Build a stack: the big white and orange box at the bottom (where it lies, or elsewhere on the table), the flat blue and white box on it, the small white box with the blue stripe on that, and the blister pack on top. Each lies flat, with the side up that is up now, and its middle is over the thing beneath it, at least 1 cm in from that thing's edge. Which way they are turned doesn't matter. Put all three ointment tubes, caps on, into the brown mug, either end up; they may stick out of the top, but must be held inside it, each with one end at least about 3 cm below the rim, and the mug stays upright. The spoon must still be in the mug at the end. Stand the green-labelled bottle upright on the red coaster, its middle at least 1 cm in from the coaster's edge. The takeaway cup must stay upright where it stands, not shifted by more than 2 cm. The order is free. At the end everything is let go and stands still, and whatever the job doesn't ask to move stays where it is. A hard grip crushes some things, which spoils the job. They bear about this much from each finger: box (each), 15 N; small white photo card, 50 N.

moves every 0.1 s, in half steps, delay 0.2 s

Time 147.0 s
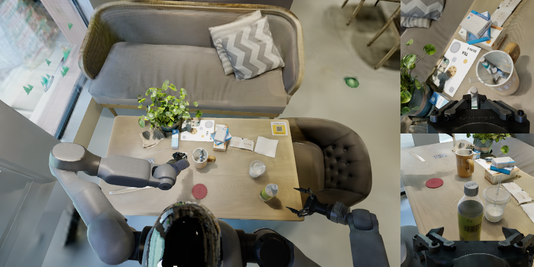C564 R599779302431558543552499585099e617692199 L476777357522577559550543425010e377679316

L506492505496490496491
L510490505495490494491e523468516
L512490505495490494491e528462518
L509488507496490496491
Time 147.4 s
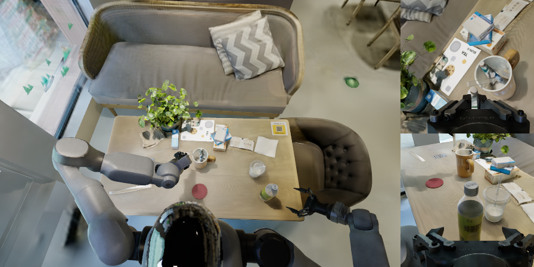C564 R599779302431558543552499585099e617692199 L478776357521579558556539427010e381676319

L509490507498490496491
L507490509500494496491
L502496504e506484503
L500496504e506484501
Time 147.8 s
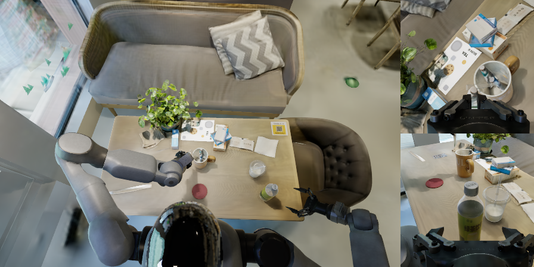C564 R599779302431558543552499585099e617692199 L479775357520579557561536429010e384672321

L500494504
L498496504
hold
hold
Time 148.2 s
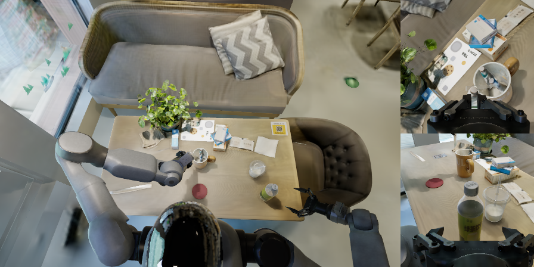C564 R599779302431558543552499585099e617692199 L479775358520579557561535429010e385671322

L514494501493488493491
L526490500487474485491
L537482507486470483491
L535486507485470483491
L535486511486472483491
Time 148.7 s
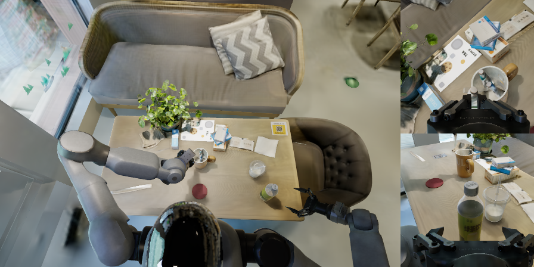C564 R599779302431558543552499585099e617692199 L483773357518583553574524437010e387672323

L529490512487476485491
L521492510491482489491
L517496509493484493491
L516502505493486493491
